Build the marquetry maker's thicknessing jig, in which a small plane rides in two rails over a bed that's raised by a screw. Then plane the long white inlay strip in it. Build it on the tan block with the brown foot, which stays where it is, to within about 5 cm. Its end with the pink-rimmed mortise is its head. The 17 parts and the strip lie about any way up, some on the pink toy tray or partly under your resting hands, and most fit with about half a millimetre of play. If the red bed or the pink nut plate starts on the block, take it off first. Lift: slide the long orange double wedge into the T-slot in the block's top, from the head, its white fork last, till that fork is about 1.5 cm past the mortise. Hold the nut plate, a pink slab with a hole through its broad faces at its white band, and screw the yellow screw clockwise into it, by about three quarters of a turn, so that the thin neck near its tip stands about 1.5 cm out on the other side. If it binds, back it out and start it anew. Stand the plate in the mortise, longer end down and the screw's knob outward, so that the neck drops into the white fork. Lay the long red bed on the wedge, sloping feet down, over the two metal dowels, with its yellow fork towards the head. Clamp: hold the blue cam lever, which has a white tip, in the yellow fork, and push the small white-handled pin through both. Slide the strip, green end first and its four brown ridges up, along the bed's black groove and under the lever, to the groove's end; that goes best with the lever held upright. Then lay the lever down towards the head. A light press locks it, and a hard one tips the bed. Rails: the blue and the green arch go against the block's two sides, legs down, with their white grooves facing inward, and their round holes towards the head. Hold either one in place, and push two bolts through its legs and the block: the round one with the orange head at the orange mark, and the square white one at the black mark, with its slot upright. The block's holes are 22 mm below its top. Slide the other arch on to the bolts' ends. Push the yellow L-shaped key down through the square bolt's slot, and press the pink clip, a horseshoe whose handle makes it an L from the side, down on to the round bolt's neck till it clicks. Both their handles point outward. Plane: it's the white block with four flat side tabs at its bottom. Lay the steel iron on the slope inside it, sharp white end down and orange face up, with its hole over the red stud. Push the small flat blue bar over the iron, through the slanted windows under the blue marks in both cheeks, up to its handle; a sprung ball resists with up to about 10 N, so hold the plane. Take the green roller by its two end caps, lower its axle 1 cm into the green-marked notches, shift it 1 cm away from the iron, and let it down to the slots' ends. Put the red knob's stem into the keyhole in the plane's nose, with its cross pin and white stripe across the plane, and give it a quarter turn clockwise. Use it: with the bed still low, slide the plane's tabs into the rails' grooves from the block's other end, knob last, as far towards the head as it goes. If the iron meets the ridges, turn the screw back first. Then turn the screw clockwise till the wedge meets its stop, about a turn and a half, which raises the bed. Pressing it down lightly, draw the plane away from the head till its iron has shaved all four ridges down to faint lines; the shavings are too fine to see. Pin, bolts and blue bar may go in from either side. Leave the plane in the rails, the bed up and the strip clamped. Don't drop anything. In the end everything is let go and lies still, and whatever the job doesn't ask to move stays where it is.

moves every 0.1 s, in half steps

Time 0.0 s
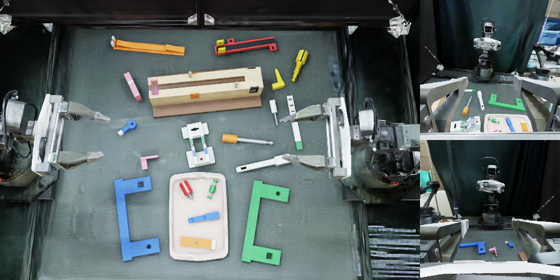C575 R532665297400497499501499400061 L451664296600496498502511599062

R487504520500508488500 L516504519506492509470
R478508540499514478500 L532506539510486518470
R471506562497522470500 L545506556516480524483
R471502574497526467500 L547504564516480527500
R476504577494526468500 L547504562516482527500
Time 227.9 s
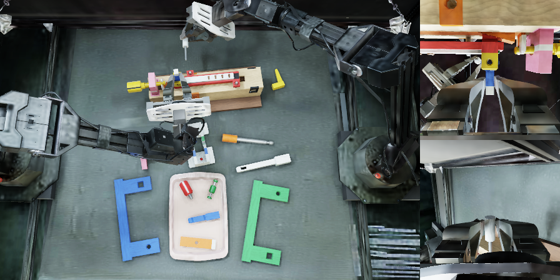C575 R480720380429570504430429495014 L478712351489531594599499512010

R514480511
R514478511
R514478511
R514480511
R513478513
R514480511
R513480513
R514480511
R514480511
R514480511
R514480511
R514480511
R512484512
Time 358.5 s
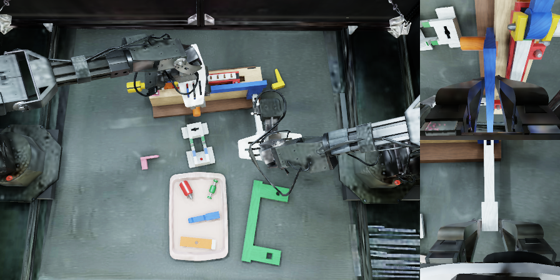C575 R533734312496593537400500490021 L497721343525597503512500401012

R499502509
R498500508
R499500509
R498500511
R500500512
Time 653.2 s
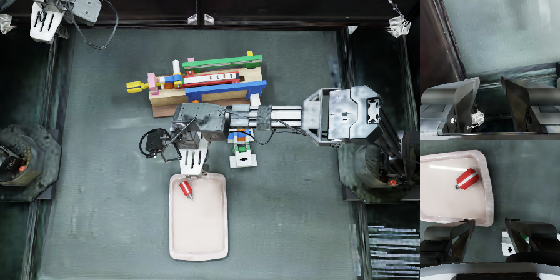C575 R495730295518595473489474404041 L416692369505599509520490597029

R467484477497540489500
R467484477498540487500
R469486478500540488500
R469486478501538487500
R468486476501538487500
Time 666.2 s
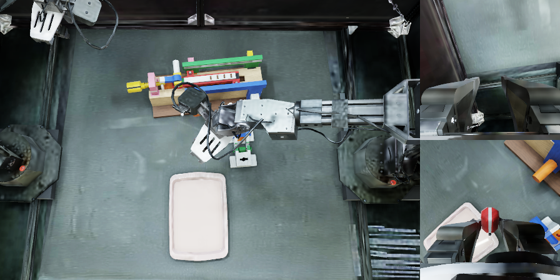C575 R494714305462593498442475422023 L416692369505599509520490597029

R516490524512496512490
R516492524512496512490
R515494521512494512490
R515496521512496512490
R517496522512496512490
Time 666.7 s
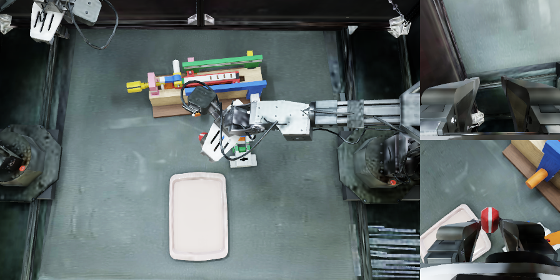C575 R496713307455589503448476418023 L416692369505599509520490597029

R515496521512494512490
R515500521512494512490
R517502522512494512490
R516502519513494513490
R518504520513494513490
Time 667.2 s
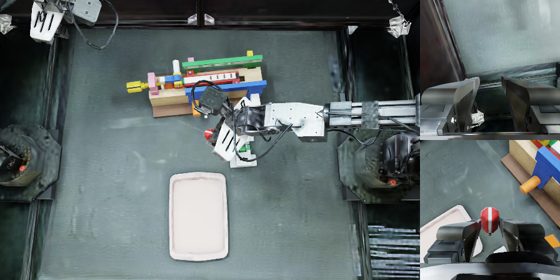C575 R499713310447584507455479413023 L416692369505599509520490597029

R517506518513492513490
R517508518513492513490
R518510516513490513490
R519514514513490513490
R519518514514490516490
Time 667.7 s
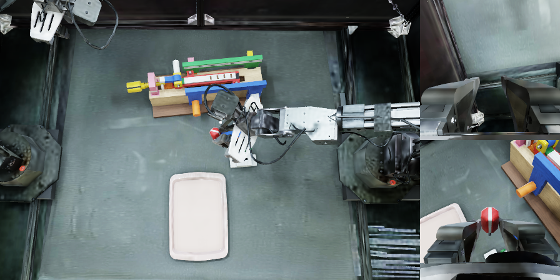C575 R502715311438578510465483408023 L416692369505599509520490597029

R520518513514490516490
R523522509514488516490
R523524505516486517490
R527530502516484517490
R529532499516484517490
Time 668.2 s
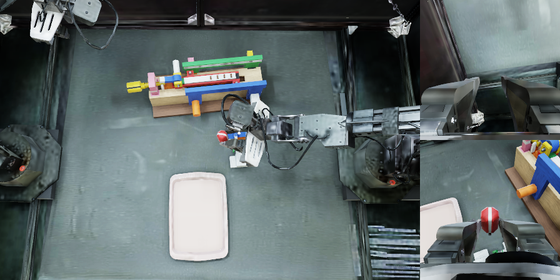C575 R507719311428568510478490403023 L416692369505599509520490597029

R533536492515482518490
R537538485512480519490
R540540480510480518490
R539540479508482514490
R538538481505486510490
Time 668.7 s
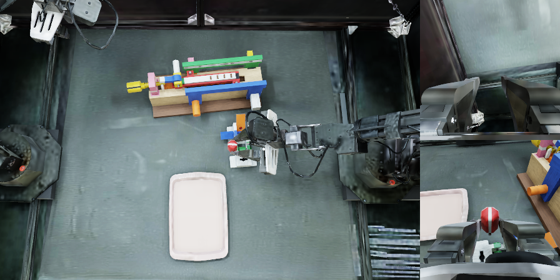C575 R513724306417555503495497400023 L416692369505599509520490597029

R534536486503490507490
R525528494
R522524495500496500490
R522524495500496500490
R525524494500496500490
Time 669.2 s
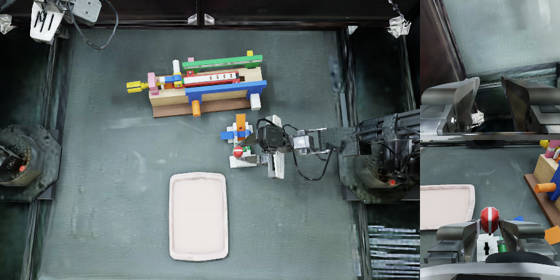C575 R516727303414551499501498400023 L416692369505599509520490597029

R525524494500496500490
R525526494498496499490
R523524493498496499490
R521522496
R517520499
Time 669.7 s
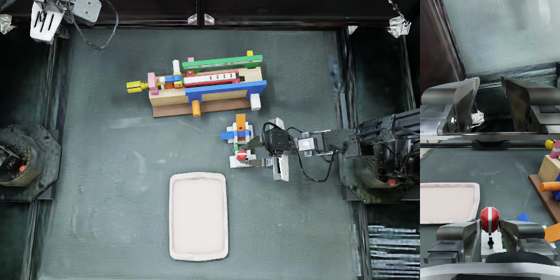C575 R518728302413548496504499400023 L416692369505599509520490597029

R516518501
R513518501
R513518501
R513518501
R513518501
R513518501
R513518501
R510514504
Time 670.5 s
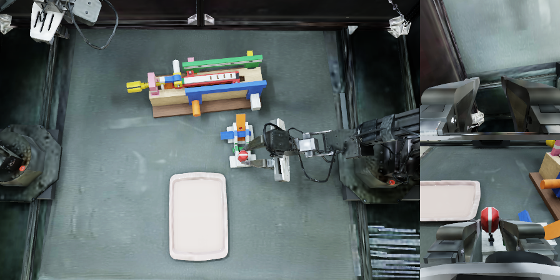C575 R519729301413549496504498400023 L416692369505599509520490597029

R508512502
R508510502
R508510502
R508510502
R508510502
R508510502
R508510502
R508510502
R508510502
R508510502
R508510502
R508510502
R508510502
R508510502
R508510502
R504508500
R503504502
hold
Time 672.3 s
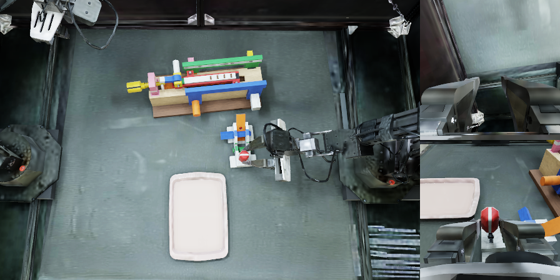C575 R520730302413550496504498400023 L416692369505599509520490597029

hold
hold
hold
R504506500503496499490
R506508501503490499490
R504510500503492499490
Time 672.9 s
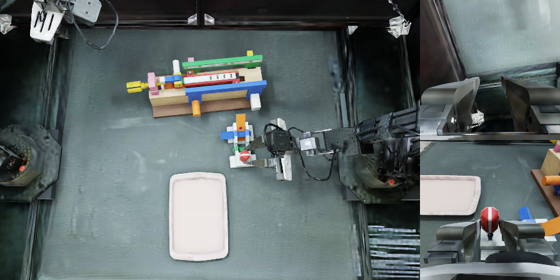C575 R520731302414550494507500400023 L416692369505599509520490597029

R502512501
R502508497
R502504497
hold
hold
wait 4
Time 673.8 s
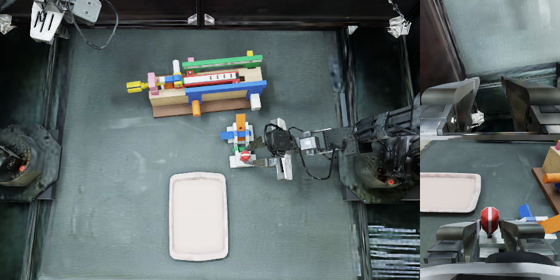C575 R521732302414551493508500400023 L416692369505599509520490597029

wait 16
R500502500
R500506500
R500508500
R499508502
R499508502
R499508502
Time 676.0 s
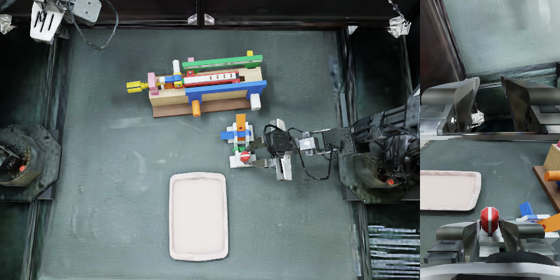C575 R521734302414551493508500400023 L416692369505599509520490597029

R500508500
R500506500
R500506500
R500506500
R500508500
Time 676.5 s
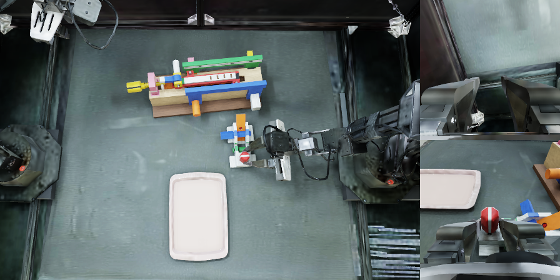C575 R521735302414551493508500400023 L416692369505599509520490597029

R499508502
R500506500
hold
hold
hold
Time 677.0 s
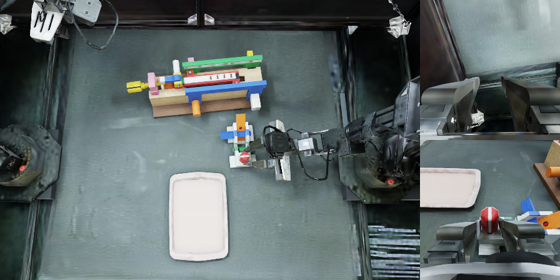C575 R521736302414550493508500400023 L416692369505599509520490597029

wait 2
R500504500
R502504501498504499490
R503506499499506497490
R503504499501516498490
R503504499501524498490
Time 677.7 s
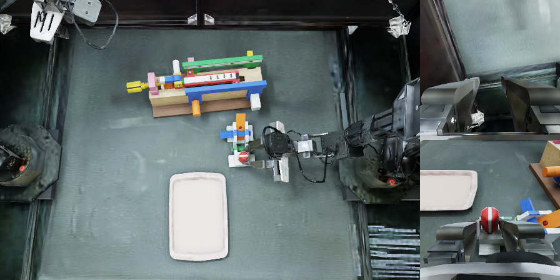C575 R520736302413550499502500400023 L416692369505599509520490597029

R504504500499528497490
R506504499499530497490
R507502500498530499490
R506502499498530499490
R504504500498530499490
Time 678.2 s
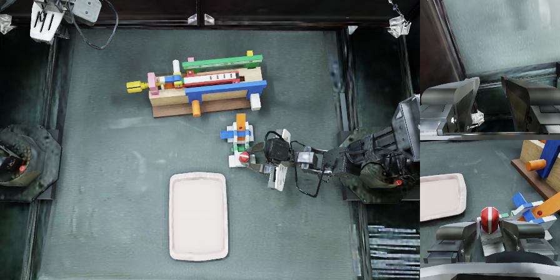C575 R520736302415550518479500402023 L416692369505599509520490597029

R503504499499530497490
R503502499498532499490
R504504500497532498490
R503504499498532499490
R503502499498530499490
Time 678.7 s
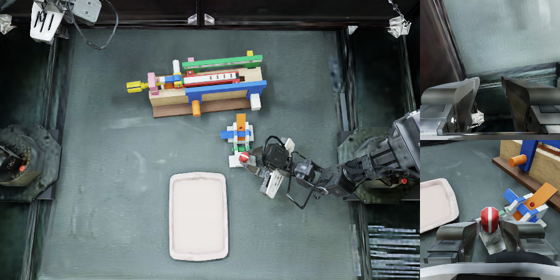C575 R521736303422550538457500410023 L416692369505599509520490597029

R503504499498530499490
R501502498498530499490
R501502498498530499490
R503504499498532499490
R501502498498532499490
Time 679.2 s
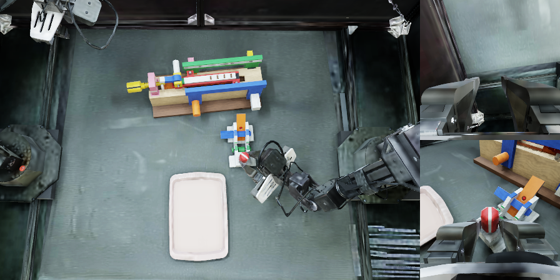C575 R521736303433550555437501422023 L416692369505599509520490597029

R501502498498532499490
R501502498497530501490
R501502498497530501490
R501502498498530499490
R499502497498530499490
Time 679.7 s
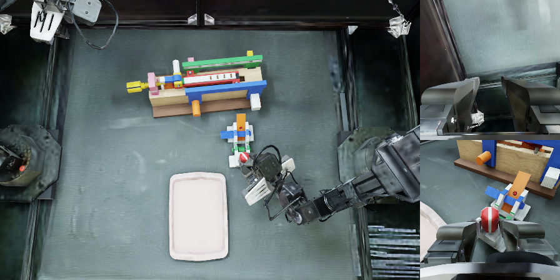C575 R521736303447550569421500439023 L416692369505599509520490597029

R501502498497530501490
R501502498497530501490
R501502498498532499490
R501502498498532499490
R499502497497532501490
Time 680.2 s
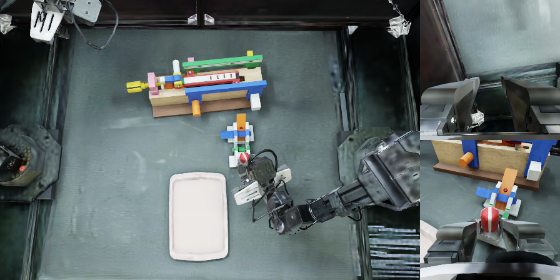C575 R521736303465550579409501459023 L416692369505599509520490597029

R501502498499530502490
R500502500499528502490
R498500499497526501490
R500502500497524501490
R500502500497524501490
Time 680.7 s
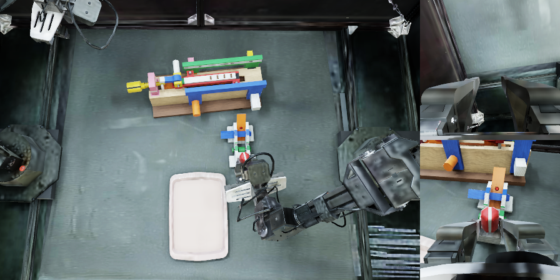C575 R521736303481549585402500478023 L416692369505599509520490597029

R499502497497524501490
R500500500497524501490
R498500499497524501490
R498500499497524501490
R498500499497516501490
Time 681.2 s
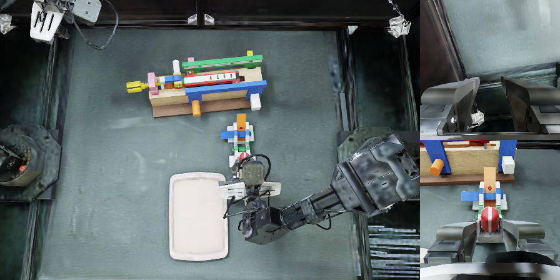C575 R521736303496549587400500495023 L416692369505599509520490597029

R498502499497506501490
hold
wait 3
R500500500497502501515
R500500500497502501515
R500500500499502502513
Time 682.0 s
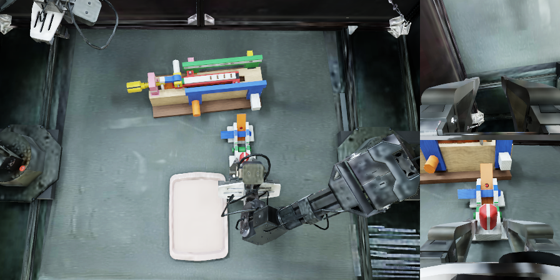C575 R522737302498551586400501498036 L416692369505599509520490597029

R494494501
R493492503
R493492503
R493492503
R494472494
R494452482
R484432476499498509500
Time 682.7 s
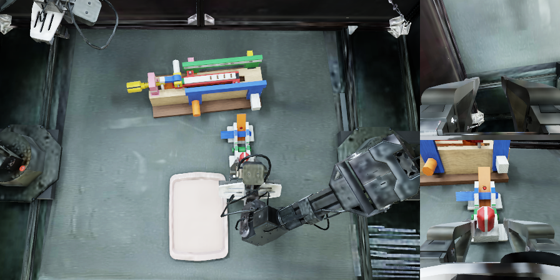C575 R523734302500550586400503499037 L416692369505599509520490597029

R473418472496498518500
R455416477494498532500
R441420485493496542500
R430424492490496550500
R423426495487496551500
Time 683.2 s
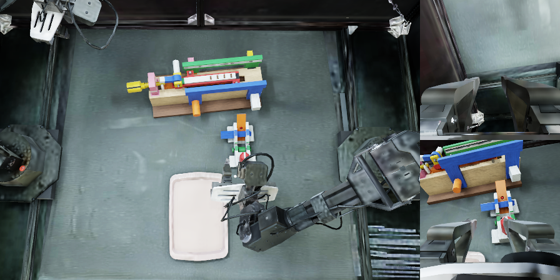C575 R514722298488553584402480498037 L416692369505599509520490597029

R421428498487496551500
R421428503486496553500
R421426503485494552500
R421424503485494552500
R420420505486494550468
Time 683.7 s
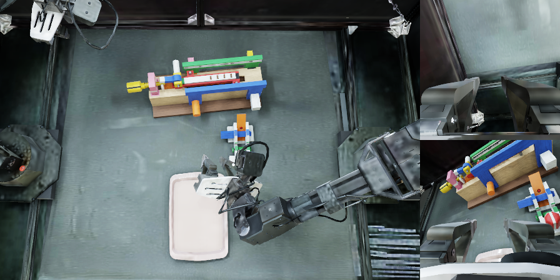C575 R499711298468555577414449500031 L416692369505599509520490597029

R421418503486492550468
R445434501490494536481
R447430502490494536500
R440422503489492540500
R450430505491494534500
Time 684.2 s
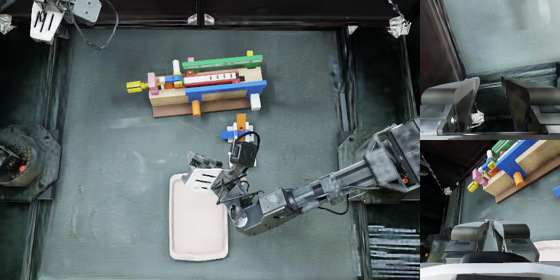C575 R487703298452552570429430503001 L416692369505599509520490597029

R450424505491494534500
R442418502488492539500
R452424501491492534500
R453420504491490534500
R447410502488490539500
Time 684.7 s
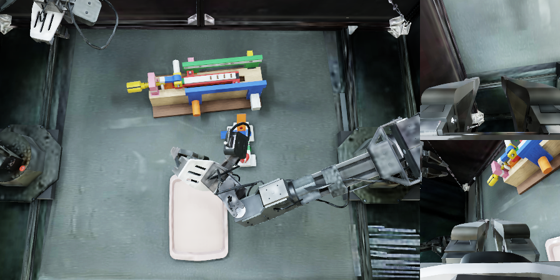C575 R478694298439547564445417508001 L416692369505599509520490597029

R456418503491492534500
R458414503491490534500
R453404499488486539500
R461414499492488532500
R461408502491488534500
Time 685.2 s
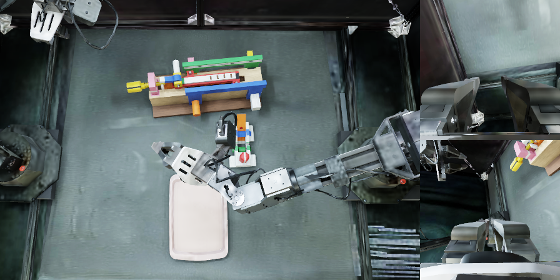C575 R469684298426539555462408513001 L416692369505599509520490597029

R458400500487486537500
R467408501490488531500
R468402502489486533500
R464394497487482537500
R473402498491484530500
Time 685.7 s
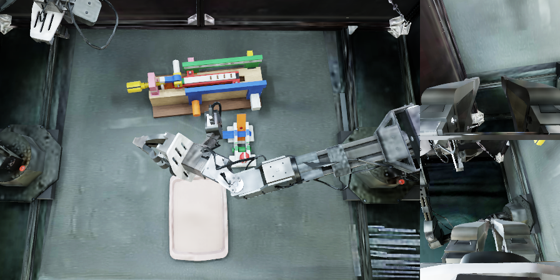C575 R461672297414529543478405521001 L416692369505599509520490597029

R476400497491482530500
R473388495486480534500
R479404496489484529500
R483400497490480527500
R484392492487474529500
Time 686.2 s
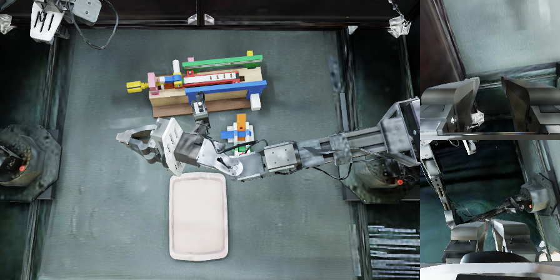C575 R455661296406519529490405530001 L416692369505599509520490597029

R485382491482466529500
R491384492483464527500
R500398493482462517500
R508410491484460511500
R515426495484464507500
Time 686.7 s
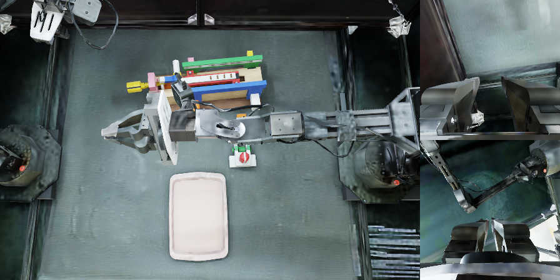C575 R452649294401513499488411544001 L416692369505599509520490597029

R519444500488478500500
R523456505491478492500
R533474511494478482500
R540490527495478474500
R545502542493488470500
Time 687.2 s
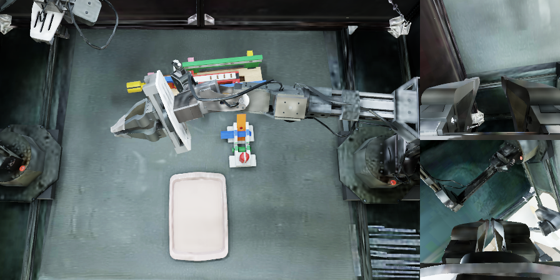C575 R456652297406529481465422553001 L416692369505599509520490597029

R545510544492492467500
R547514546494498468500
R549518547494502468500
R536500534497502482500
R536498536499504483500
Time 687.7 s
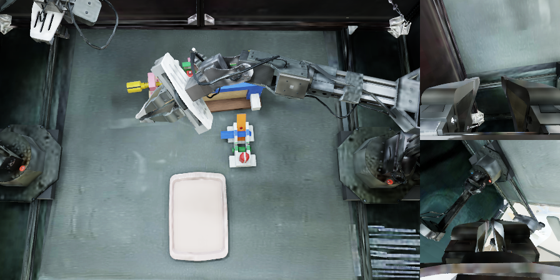C575 R465664306418552477445440558001 L416692369505599509520490597029

R540504539496508479500
R535498535497508482500
R536500541497510482500 L519500500502498497500
R541506544496512479500 L538504495501496494500
R535502538499510483500 L540504496501498494500
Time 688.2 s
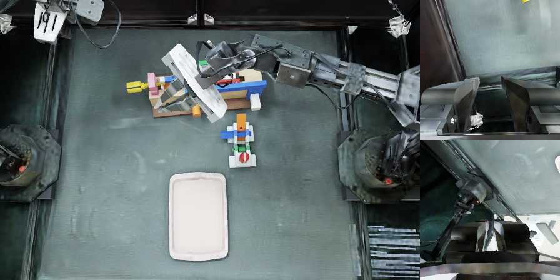C575 R473672314429567480439455565001 L418692368507599510518489598029

R536502541499512483500 L557508491499496490500
R539508543498514480500 L573508489498492487500
R536508541499514483500 L575506490501494487500
R535510543499514483500 L577510486499494486500
R538512542498516480500 L579514483499492486500
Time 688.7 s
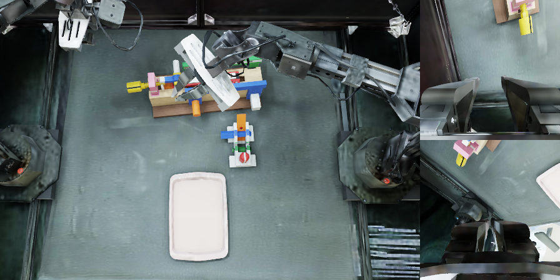C575 R481678322440578484439468573001 L432695366514599509510489599029

R539518543499516478500 L581516479499490486500
R539522543499518478500 L582520473498490485500
R541524544499518478500 L580524469495490485500
R539526543499518478500 L573528470495492485500
R542530542498520477500 L570534463494492487500
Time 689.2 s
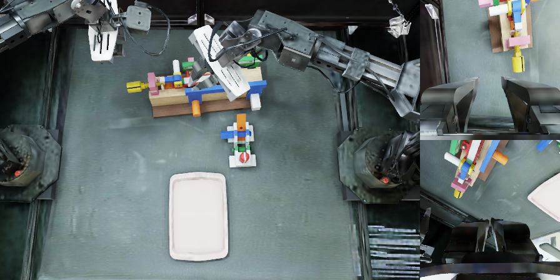C575 R489684331453587489445480581001 L448700360524597509500491600029

R544534543498520477500 L569536460493490489500
R546534540498520477500 L567538459493490489500
R550538545499522476500 L566538458495490490500
R553540547498524473500 L564540457494490491500
R545534537499520478500 L550532465495494492500
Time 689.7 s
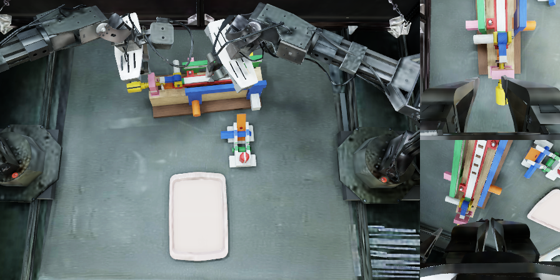C575 R499692339468594494457491590001 L462707353531595506491496599029

R547536538499522478500 L536526473494496494500
R550540540500524477500 L528522477496496495500
R545536537499520478500 L522518480
R548540537502520478500 L514512485
R552546537502522478500 L505506491
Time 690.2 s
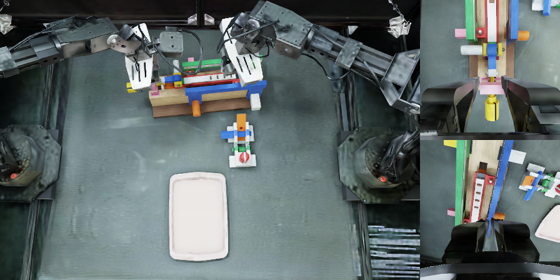C575 R508701347482598497470498596001 L467711349533594505488499599029

R547544534501522479500 L501504494
R544546532502520482500 L500502496
R539546529502518482500 L500502496
R533540523502514485500 L500502496
R528532520502512489500 L500502496
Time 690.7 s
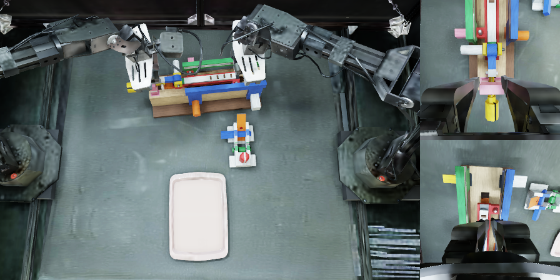C575 R516711352495600498483501599001 L467711349533594505488499599029

R523526516502510492500 L500502496
R516514512503506495500 L502500497
R513512510503504495500 L502498497
R511512509502504497500
R511514509502504497500
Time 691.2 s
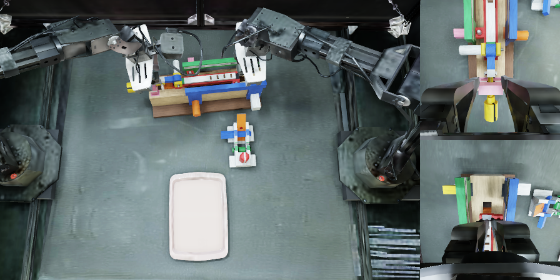C575 R518716353498600499486501599001 L467711349533594505488499599029

R511514509502504497500
R512514507502504497500
R513514510502506497500
R509508508
R507502507
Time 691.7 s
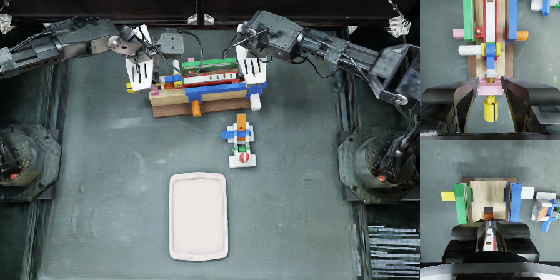C575 R520718354499600499488501599001 L467711349533594505488499599029

R506498506
R506498506
R506498506
R504498505
R504498505
R504498505
R504498505
R504496505
R505498503
R503498502
hold
